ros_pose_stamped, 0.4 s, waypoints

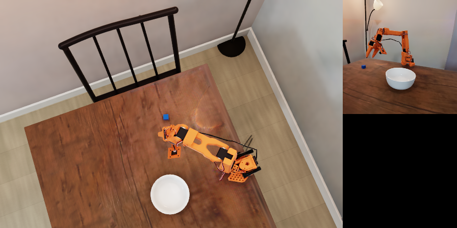R 180 -196 100, 19 -23 -95, -94 22 -24, 34. Camera 229 -25 1198, -8 -20 -98, -93 36 0
pose: {position: {x: 0.1804, y: -0.1962, z: 0.0996}, orientation: {x: -0.605, y: 0.782, z: -0.150, w: 0.006}}
gripper: {position: 0.0337}

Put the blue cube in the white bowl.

pose: {position: {x: 0.1584, y: -0.2343, z: 0.0595}, orientation: {x: -0.587, y: 0.794, z: -0.156, w: -0.014}}
gripper: {position: 0.0342}
